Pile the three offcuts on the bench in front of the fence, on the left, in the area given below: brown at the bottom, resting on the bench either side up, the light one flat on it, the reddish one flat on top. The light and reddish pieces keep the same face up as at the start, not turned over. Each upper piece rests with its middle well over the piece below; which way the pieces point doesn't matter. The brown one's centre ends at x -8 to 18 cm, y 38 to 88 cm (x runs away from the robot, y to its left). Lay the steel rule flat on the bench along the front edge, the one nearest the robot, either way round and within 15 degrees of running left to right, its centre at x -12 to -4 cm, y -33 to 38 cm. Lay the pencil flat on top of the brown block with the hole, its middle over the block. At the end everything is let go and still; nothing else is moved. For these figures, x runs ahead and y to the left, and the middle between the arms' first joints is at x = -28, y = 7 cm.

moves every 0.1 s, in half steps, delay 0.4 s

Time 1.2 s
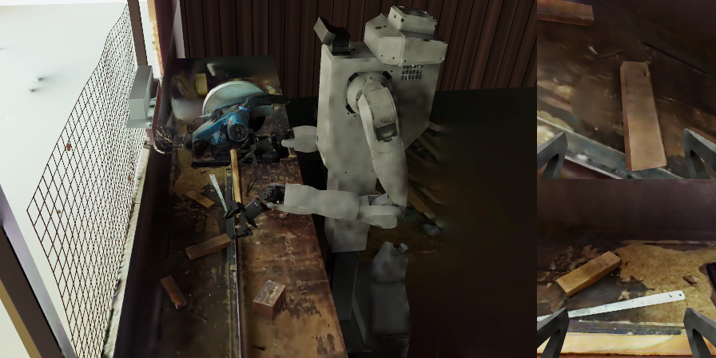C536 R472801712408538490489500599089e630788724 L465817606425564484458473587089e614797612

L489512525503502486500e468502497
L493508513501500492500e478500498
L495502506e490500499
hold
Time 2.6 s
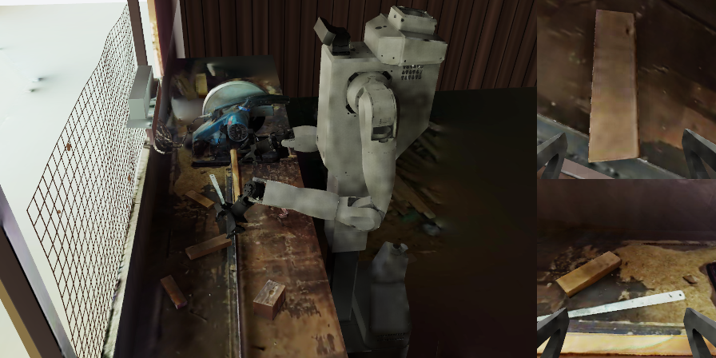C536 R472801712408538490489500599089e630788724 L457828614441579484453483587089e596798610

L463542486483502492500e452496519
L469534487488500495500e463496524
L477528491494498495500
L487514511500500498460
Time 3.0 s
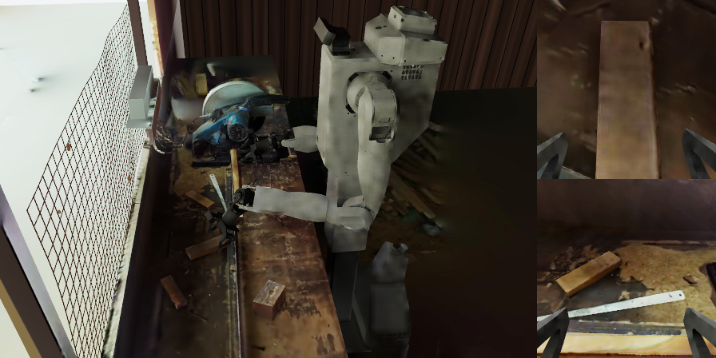C536 R472801712408538490489500599089e630788724 L450837611445580476453494588089e588798611

L491502507502500500460
L497500508502500500460
L499500506502500500460
L500502504502500500460
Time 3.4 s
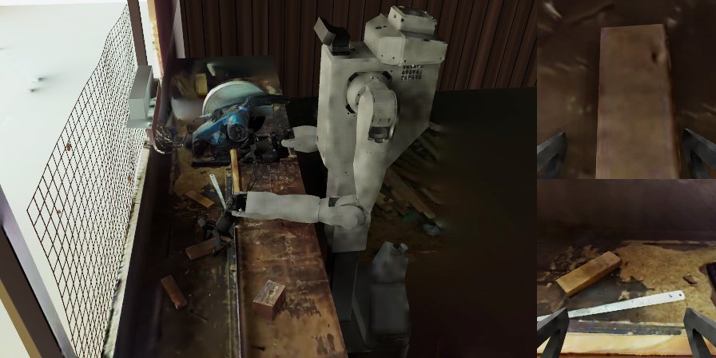C536 R472801712408538490489500599089e630788724 L446842607448580470453502588076e583797612

L500502504500500500460
L500500504500500500460
L502486504
L500470502
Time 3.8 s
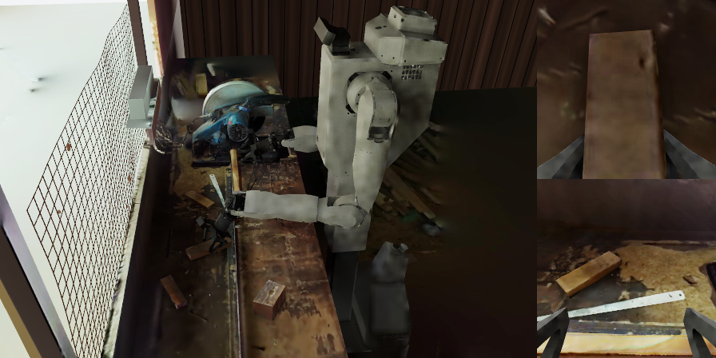C536 R472801712408538490489500599089e630788724 L445842607447580471453502588053e582797612

L498446504
L496428502e498498534
L496422502e496498538
L497426508
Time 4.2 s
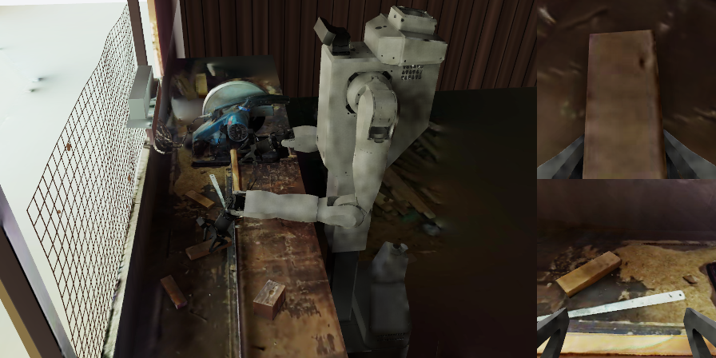C536 R472801712408538490489500599089e630788724 L446841608448581471453502588053e582797613

L497456512
L498482504
L498494496
L498496496
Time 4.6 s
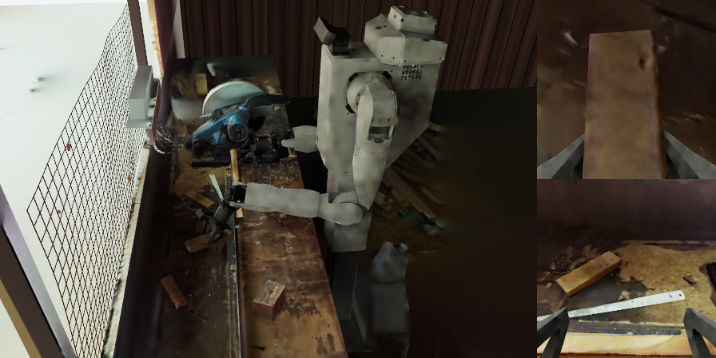C536 R472801712408538490489500599089e630788724 L446828607448580470453502588053e582797617

L498494496
L498494496
L498494498
L498496498
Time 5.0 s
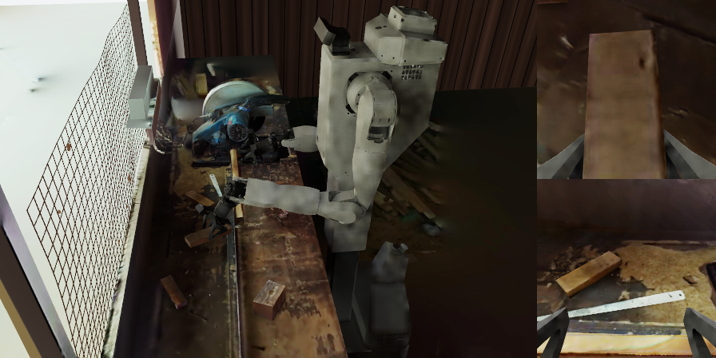C536 R472801712408538490489500599089e630788724 L445827609448581472453501588053e582797619

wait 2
L520498486
L539498472
L558502462
L569514455500502498490
L571514457
L569508457e567502477
L567508457498502498490e566500481
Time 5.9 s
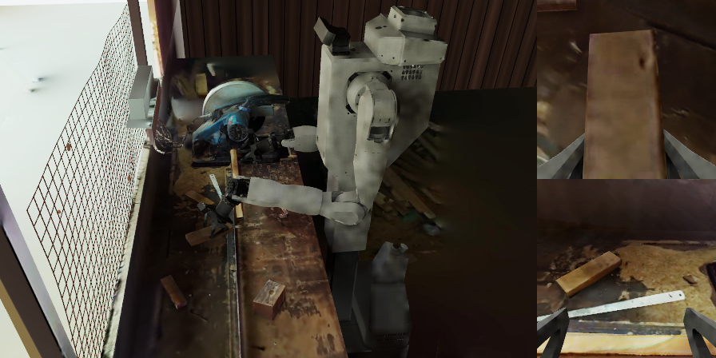C536 R472801712408538490489500599089e630788724 L450823605446579471453500588053e586797617

L567506461
L567508461500504498490
L567508457
L567506455
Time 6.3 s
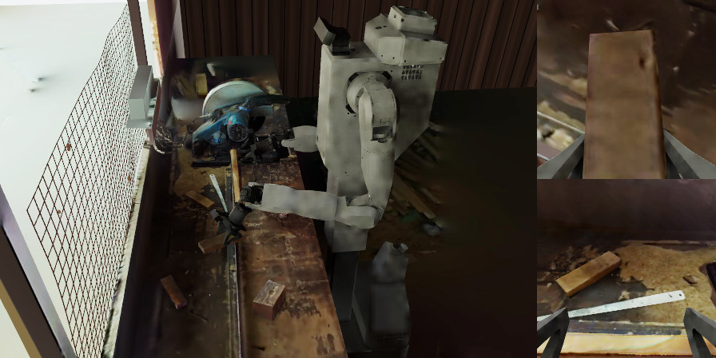C536 R472801712408538490489500599089e630788724 L463825596447580472454500589053e599798612

L569508459
L569506461500504498490
L567506461
L567506457
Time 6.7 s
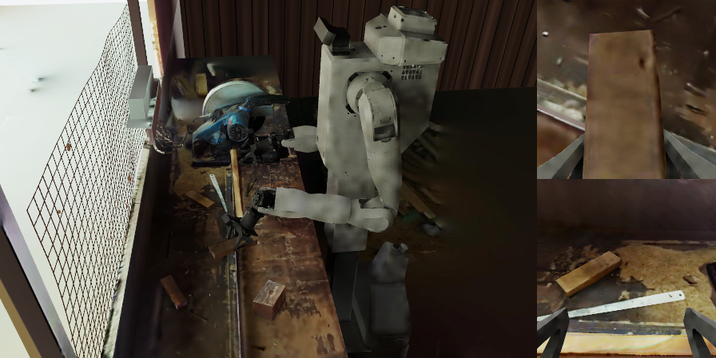C536 R472801712408538490489500599089e630788724 L474824588446580472455501589053e611797606

L569508459e571472437
L567506461500502500490e572466427
L567504453
L568510449496502498490
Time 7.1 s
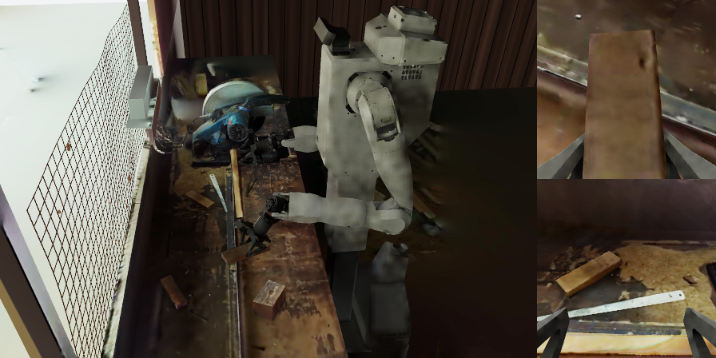C536 R472801712408538490489500599089e630788724 L486825580446580473457501590053e623794598

L567518461e567454435
L555538472e556454430
L547552471498504498490
L528558479
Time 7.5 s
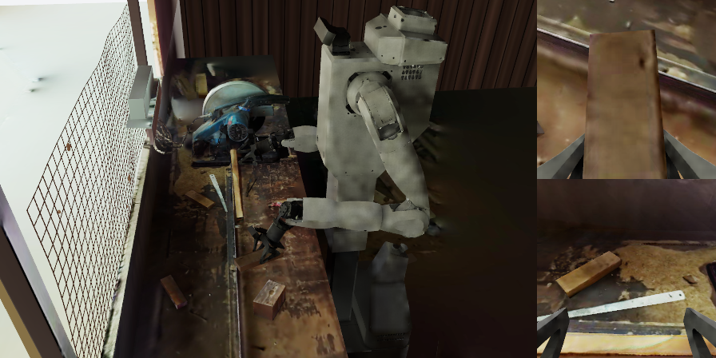C536 R472801712408538490489500599089e630788724 L498825571446580474457501590053e636788587

L517560490
L506546499e499490476
L502532500e497492474
L499518494
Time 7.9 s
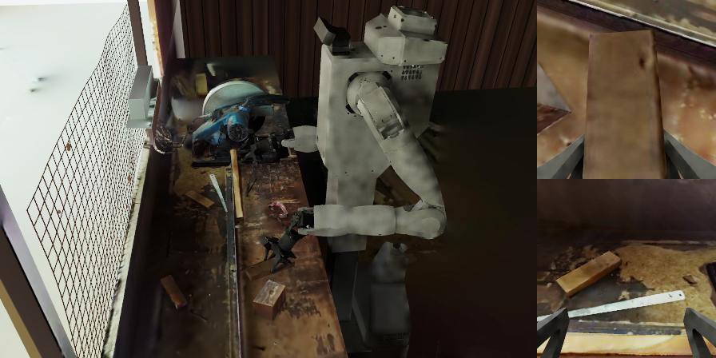C536 R472801712408538490489500599089e630788724 L507833566446580475459501591053e644781578

L497512490
L498508496500500502523
L500504496500500502523
L502502498500500500521
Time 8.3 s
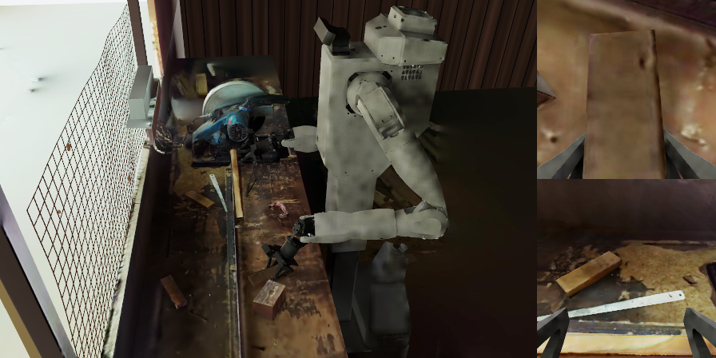C536 R472801712408538490489500599089e630788724 L508841568447581476459500591053e644780575

L504504500500500498505
L504504500
L504504500
L502504500
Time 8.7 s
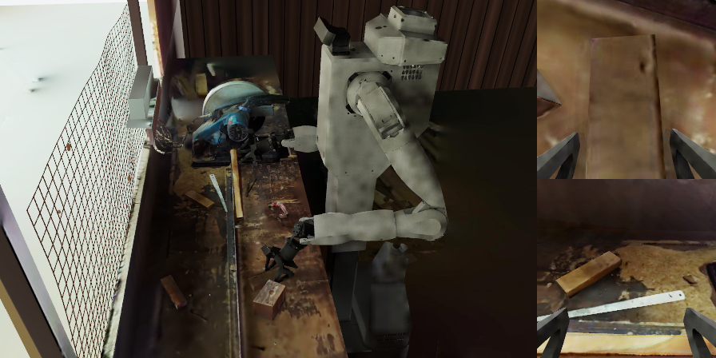C536 R472801712408538490489500599089e630788724 L507841567446580475459500591074e644780574

L508488501
L512472505
L515448508
L523440509e525480489
L523440512e526480487
L521444510
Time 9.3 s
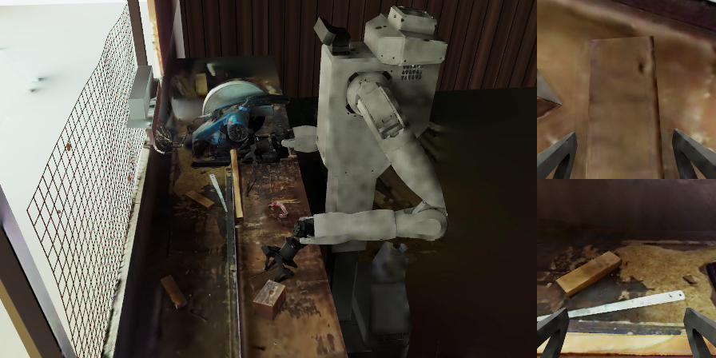C536 R472801712408538490489500599089e630788724 L507838567445580475459500591074e645779574

L514468503
L508490503
L504504502
L504504502
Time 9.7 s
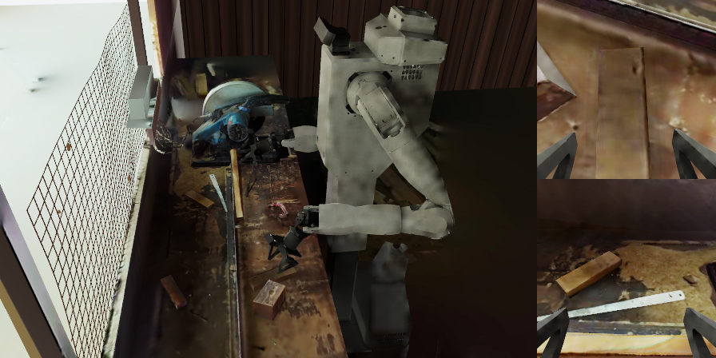C536 R472801712408538490489500599089e630788724 L511826569446580475459501591074e648777573

L502504500
hold
hold
hold
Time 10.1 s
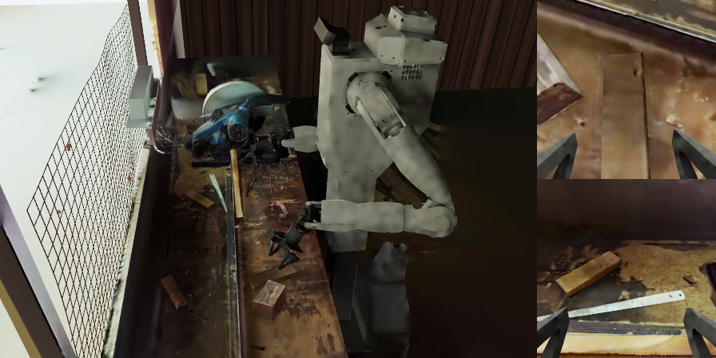C536 R472801712408538490489500599089e630788724 L511824569445580475459501591074e649776573

hold
L486500521500506500500
L471498541498512498500
L460496556498516498500
L446486551498516500500
L447488549498516500500e440518476
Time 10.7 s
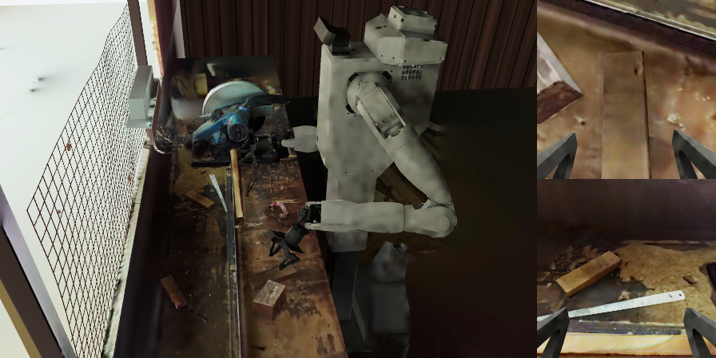C536 R472801712408538490489500599089e630788724 L512825570446581476460501592074e648777573

L448490551498516498500e437516471
L450492551496518498500
L447490549496516500500
L448490553498516498500
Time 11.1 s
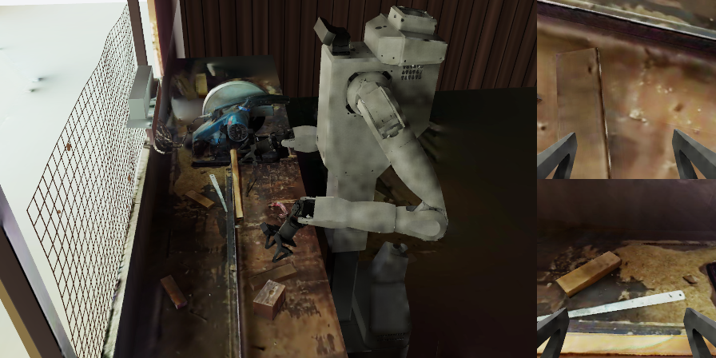C536 R472801712408538490489500599089e630788724 L505826583446582482471501596074e641780572

L448490553498516498500e431516485
L446490555500516500500e426512480
L446490555500518500500
L447488543496516500500
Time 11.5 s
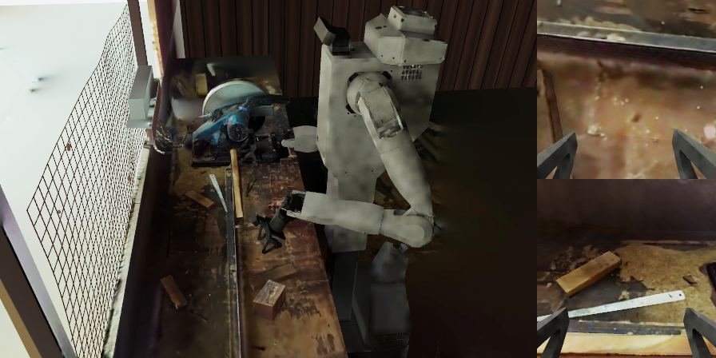C536 R472801712408538490489500599089e630788724 L497826594447584488484504599074e629783569

L446488551498516498500
L448490557500516498505e419506487
L445490559500516498505e410498474
L444488550498516500500
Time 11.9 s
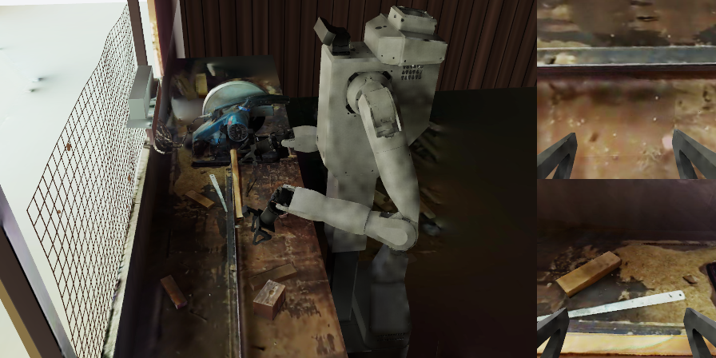C536 R472801712408538490489500599089e630788724 L488825605448585494496504600074e616786567

L441486540496514502500
L443486544496514500500e402484471
L448490555498516498500e397478471
L440486550498518500500e394476475
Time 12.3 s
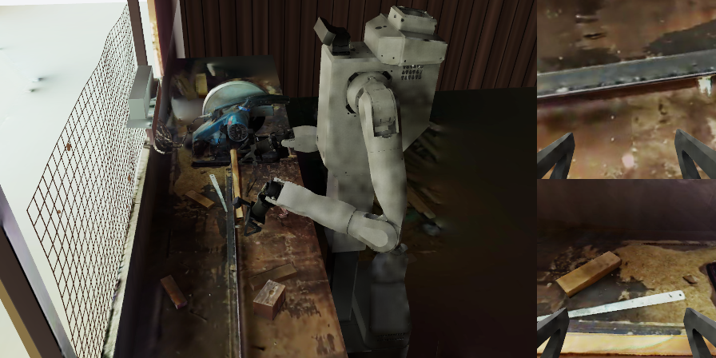C536 R472801712408538490489500599089e630788724 L481826620451587502508502600078e602787566

L432484549498518502500e391474484
L432482553498518500500e390472492
L435484559498518500500e390470498
L437486562498518500500e389468502
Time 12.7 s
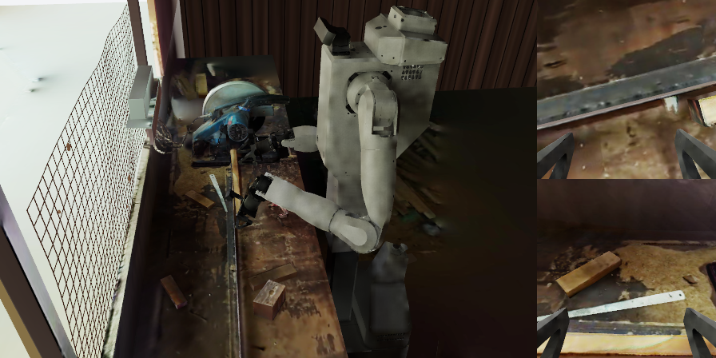C536 R472801712408538490489500599089e630788724 L474826630454589506519503598078e586785562

L433484563498518500500e388464508
L433482565500518500500e388462514
L432480571500518500500e389458520
L432480571500518498505e391456525
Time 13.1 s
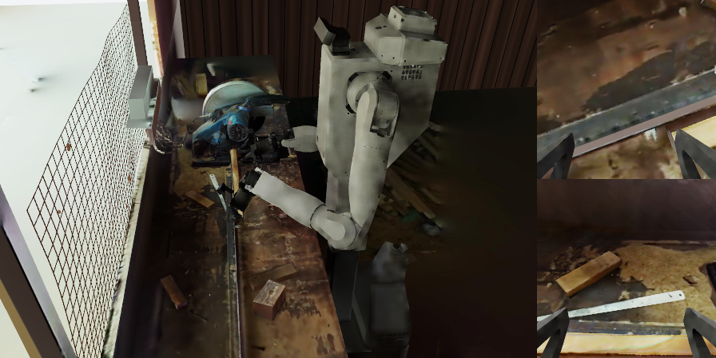C536 R472801712408538490489500599089e630788724 L466826640457590509531505595078e568780561

L432480571500518498505e392452529
L432478571500518500500e396450533
L432480571500520500500e399448538
L434480569500518500500e405446542
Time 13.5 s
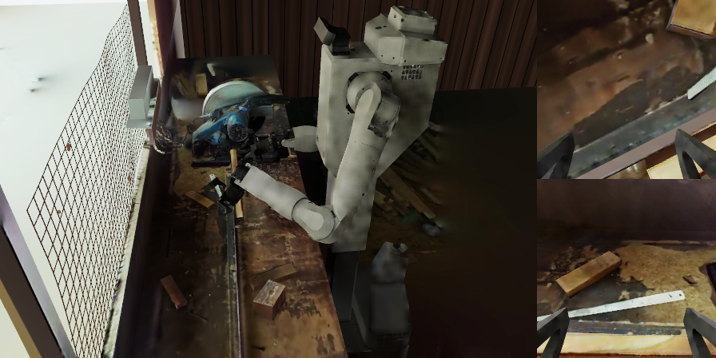C536 R472801712408538490489500599089e630788724 L457826651461591514541504591080e551774563

L434478567500518500500
L441476562500516500500
L452480551500512502500
L465488543498510500500e441448528
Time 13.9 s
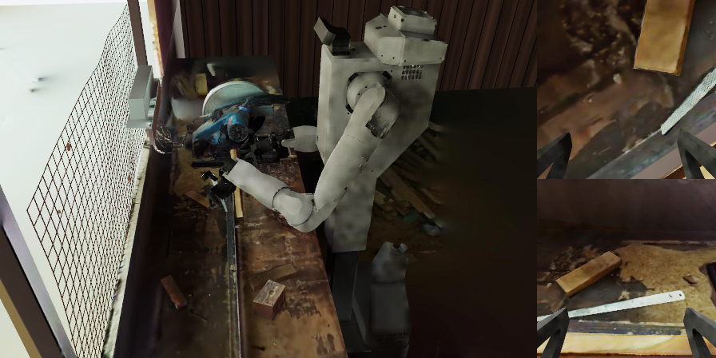C536 R472801712408538490489500599089e630788724 L448826663466592518553502585082e535766569

L477492524500506502500e451448511
L478490520500506500500
L466478518
L470482519500504504500
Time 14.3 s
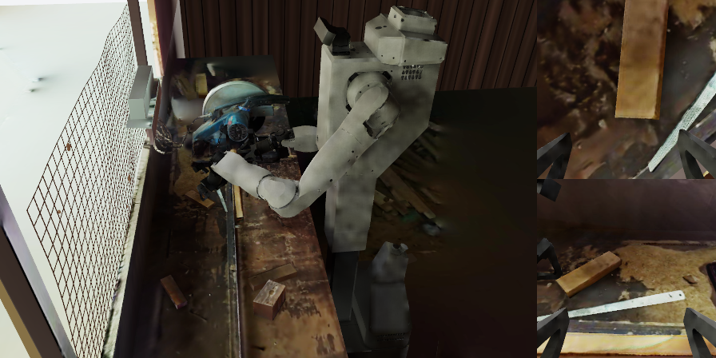C536 R472801712408538490489500599089e630788724 L440824673469593521560502580082e523759576

L485492525500506502500e461452512
L492498521500506500500e459444510
L482490516e463450512
L462470514501502506500
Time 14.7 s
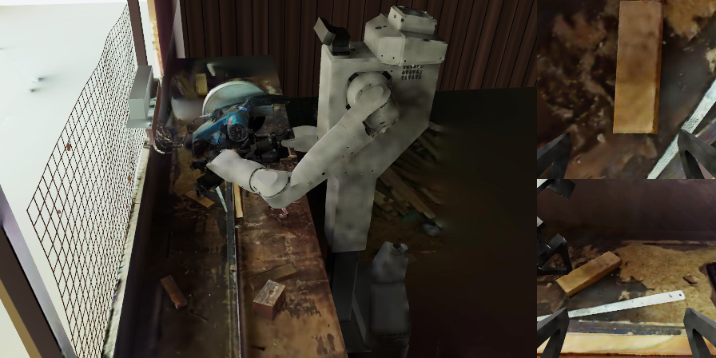C536 R472801712408538490489500599089e630788724 L436823676470593522562501578082e516752578

L472478517
L490492515
L503502510e493492505
L504502504e494492501
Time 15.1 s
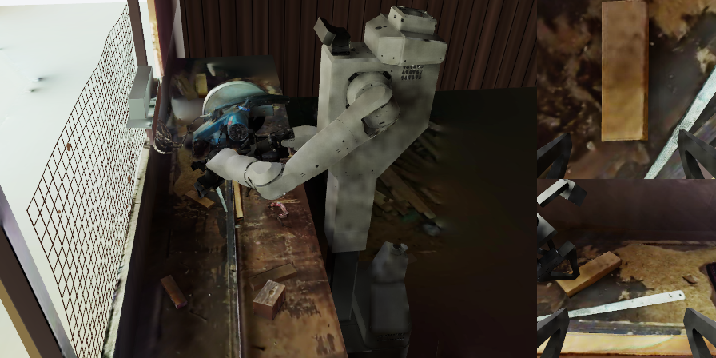C536 R472801712408538490489500599089e630788724 L435824679471593523565501576082e511746580

L498496504
L491488505
L491488505
L498496504
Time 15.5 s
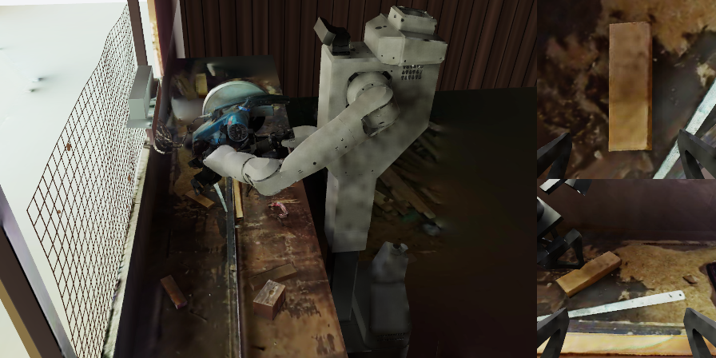C536 R472801712408538490489500599089e630788724 L436825680472593522565501576082e510744582

hold
hold
hold
hold
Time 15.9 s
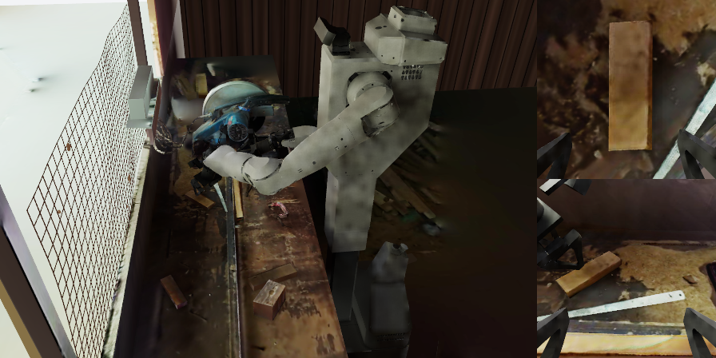C536 R472801712408538490489500599089e630788724 L434823680471593523565501576082e509744582

hold
L493518509500504500500
L486538519
L479550524498504500500
L483552530
L483556524
L488558519
L493552513e514534542
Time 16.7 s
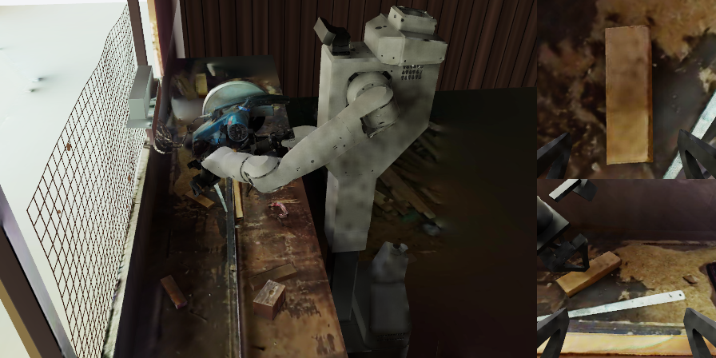C536 R472801712408538490489500599089e630788724 L431828683472593525567501574082e508744587

L493540511e516534534
L503528506500500498460
L508516501498500498460
L504504498498500500460
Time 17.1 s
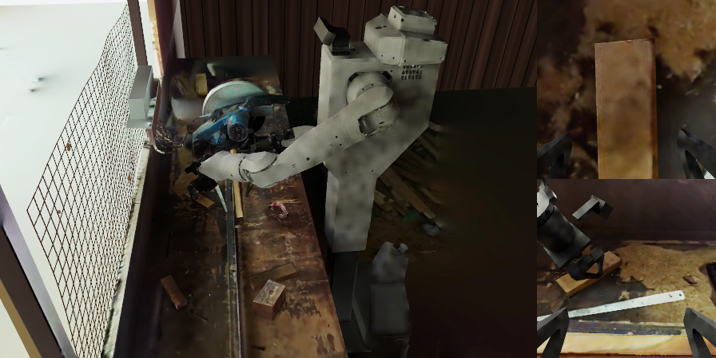C536 R472801712408538490489500599089e630788724 L427838687471593524568501574082e508747595

L502504496500500500460
L502504496500500500460
L502502496498500500460
L500486496
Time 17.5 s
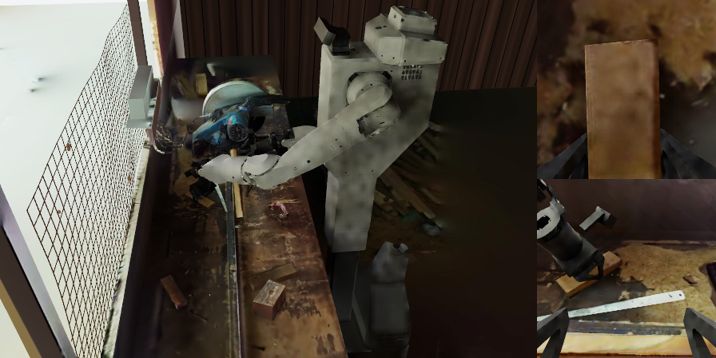C536 R472801712408538490489500599089e630788724 L428841688472593525567501574051e510751599

L500470498
L500448500
L491428493
L489426489
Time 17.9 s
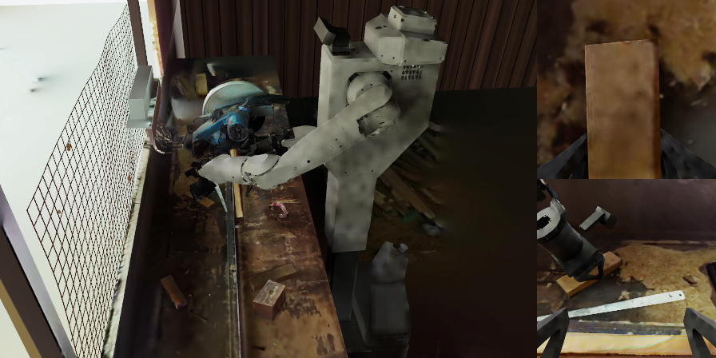C536 R472801712408538490489500599089e630788724 L428841688472593524568501574051e509750598

L491432489
L497462494
L498486496
L498500496
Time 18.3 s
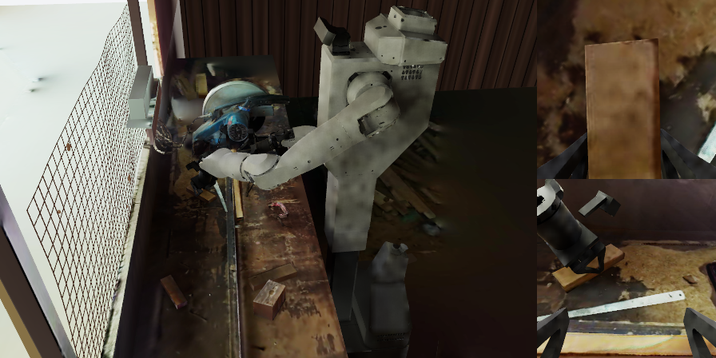C536 R472801712408538490489500599089e630788724 L429830689472593524568501573051e508748595

L499502494
L499502494
L499502494
L498502496
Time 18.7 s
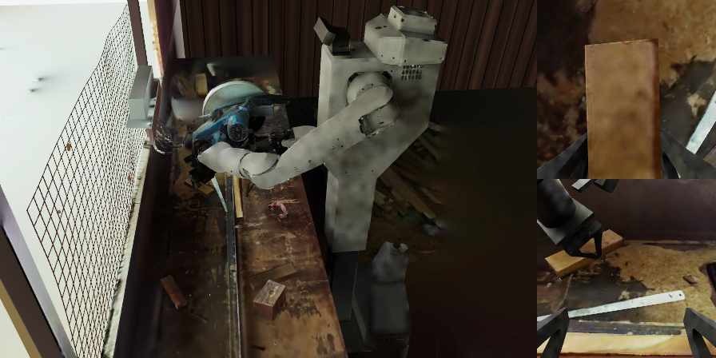C536 R472801712408538490489500599089e630788724 L428824689472593525568501573051e508745593

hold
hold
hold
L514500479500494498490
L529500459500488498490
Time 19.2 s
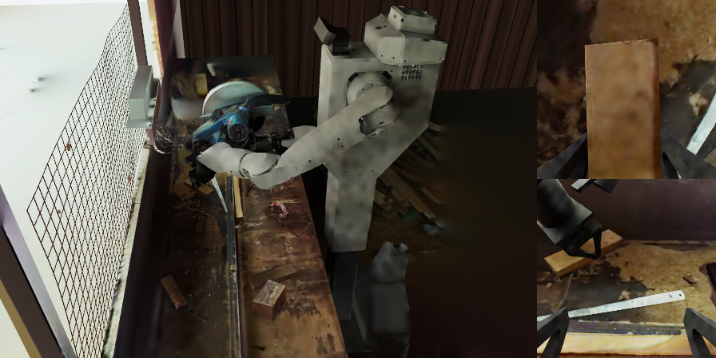C536 R472801712408538490489500599089e630788724 L428824689472593524568501573051e508746591

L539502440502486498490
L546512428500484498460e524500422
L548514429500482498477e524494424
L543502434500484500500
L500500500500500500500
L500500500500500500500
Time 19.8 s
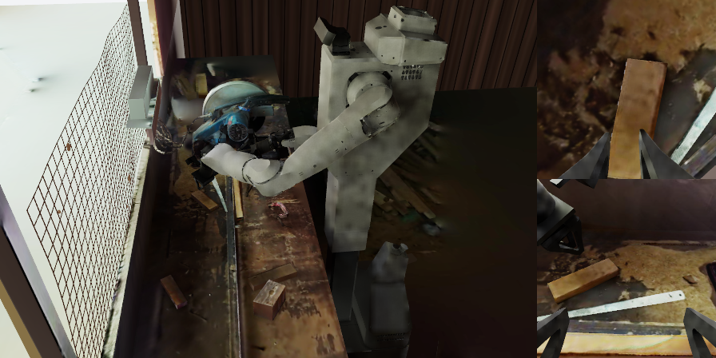C536 R472801712408538490489500599089e630788724 L435824680470593522560501580002e512748583

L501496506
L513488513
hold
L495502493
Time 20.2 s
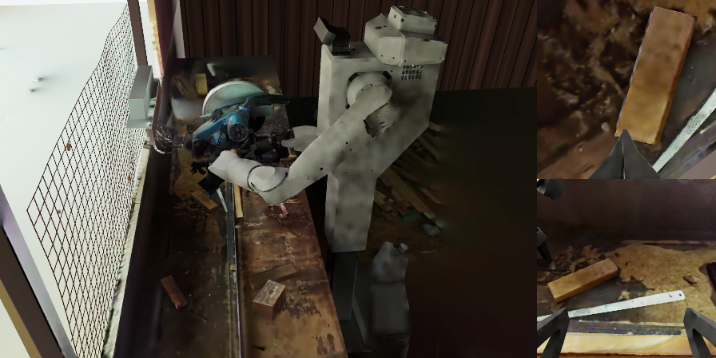C536 R472801712408538490489500599089e630788724 L437827670469594517556503583000e515747574

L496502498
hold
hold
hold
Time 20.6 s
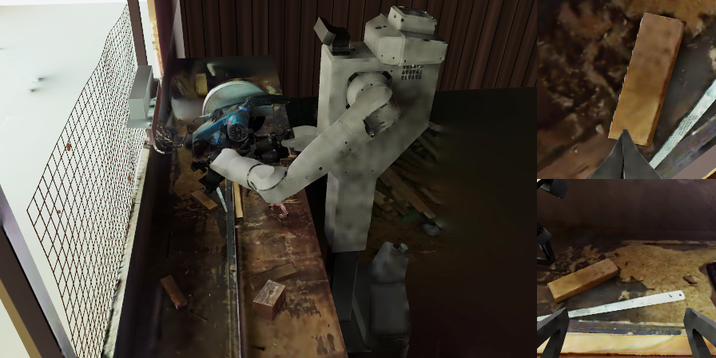C536 R472801712408538490489500599089e630788724 L439824673470593520556500583000e514747575

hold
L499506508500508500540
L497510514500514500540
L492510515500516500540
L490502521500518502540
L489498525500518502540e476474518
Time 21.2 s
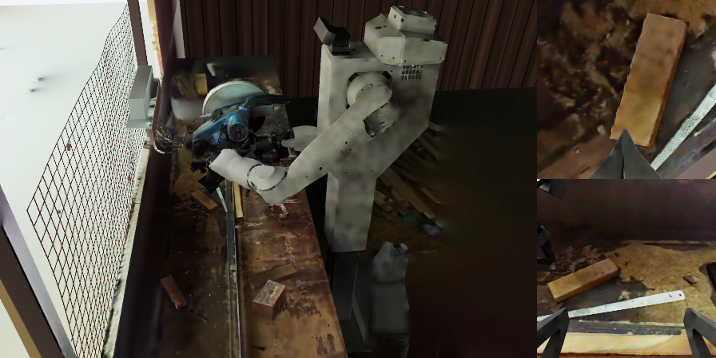C536 R472801712408538490489500599089e630788724 L439825673470593521557500582008e514747575

L489500523500518502530
L488502521500518502514
L486502521500518502500
L488508523502516502500
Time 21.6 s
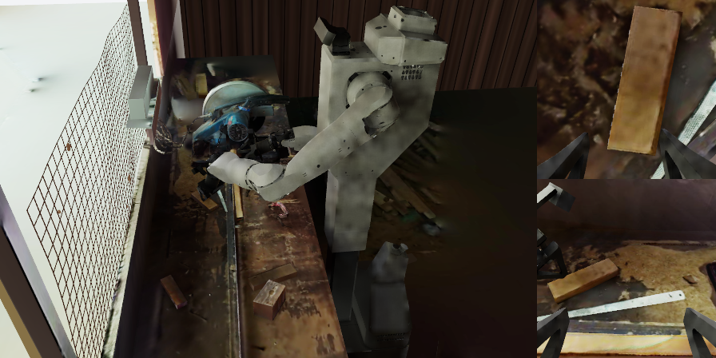C536 R472801712408538490489500599089e630788724 L439829675473593524566501575071e512745577

L487510525502516502500e497508526
L485530527500510502500e504528537
L487552527
L501562526
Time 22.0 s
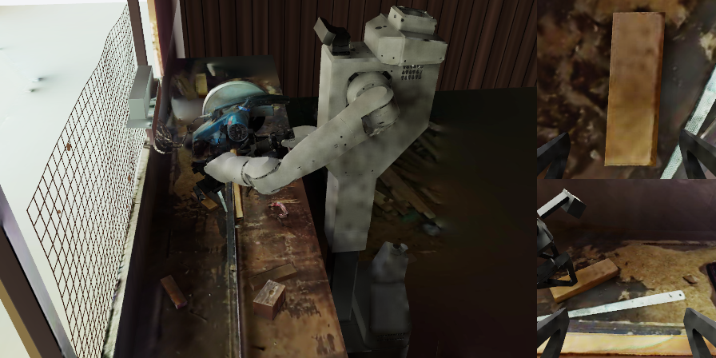C536 R472801712408538490489500599089e630788724 L437831678476593527575500566084e509743581

L503550528
L498520518502502500460e511526525
L497502512500502500460e509518511
L503498506500502498460
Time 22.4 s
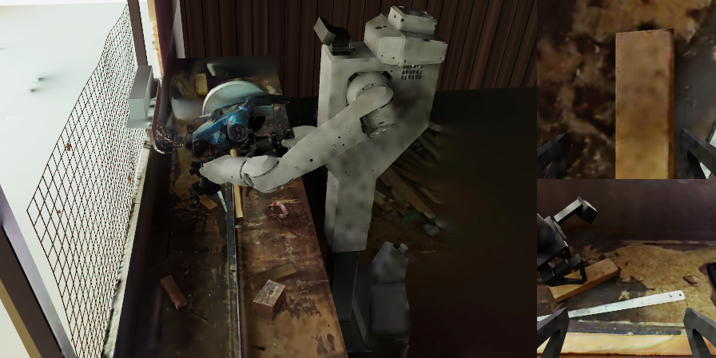C536 R472801712408538490489500599089e630788724 L434839681476593528577502564085e509746587

L506502501498500498460
L502502496498500498460
L502500498500500498460
L500500498500500500460
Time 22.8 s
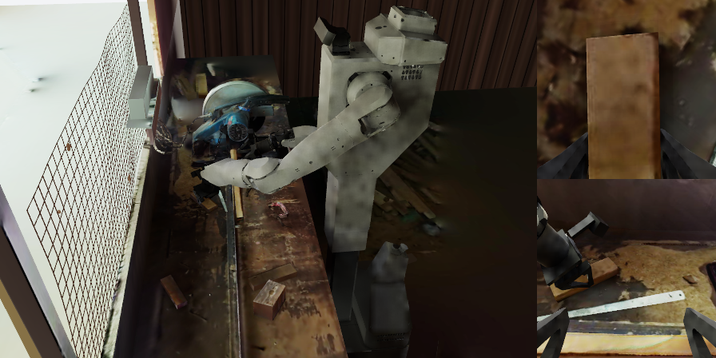C536 R472801712408538490489500599089e630788724 L433841685475592529578501562051e510749591

L502486498
L502468500
L500446500
L490426501
L484418498e493478475
